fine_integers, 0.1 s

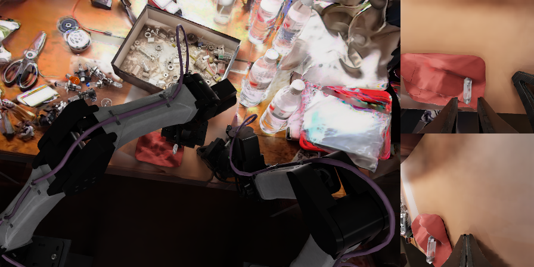R 306 -72 9, 40 61 -68, -28 -63 -73, 0. L 309 -8 61, 3 11 -99, -7 -99 -11, 18. Camera 2 -2 850, 39 -7 -92, 11 -99 12
30597,-7205,895,-22818,5514,-3492,0,30934,-778,6129,-30308,1082,-350,1796

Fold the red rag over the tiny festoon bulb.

30596,-7206,894,-22803,5504,-3505,0,30295,-923,5852,-29743,935,107,1732
